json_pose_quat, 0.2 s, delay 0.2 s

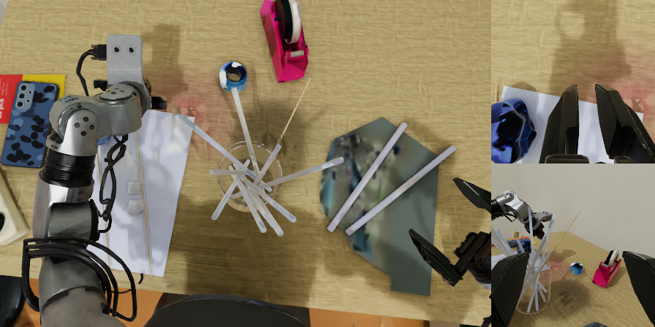R 212 -226 270, 58 81 10, 81 -58 8, 78. L 390 210 100, 58 13 -80, 14 -99 -6, 15. Camera 149 19 701, 20 -1 -98, 12 -99 4
{"right": {"position": [0.212, -0.226, 0.270], "rotation": [0.315, -0.582, -0.330, -0.673], "gripper": 0.078}, "left": {"position": [0.390, 0.210, 0.100], "rotation": [0.049, -0.948, -0.057, -0.310], "gripper": 0.015}}

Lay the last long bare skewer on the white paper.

{"right": {"gripper": 0.079}, "left": {"position": [0.403, 0.197, 0.130], "rotation": [0.023, -0.935, -0.038, -0.353], "gripper": 0.017}}
